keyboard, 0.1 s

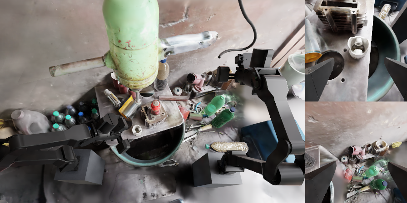R 363 559 476, -1 65 76, 100 0 1, 86. L -102 775 272, 60 74 32, 47 -1 -88, 86. Camera 835, 2 87 50, 100 -2 0

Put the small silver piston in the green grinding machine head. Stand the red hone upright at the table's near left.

R> a2 f1 w1
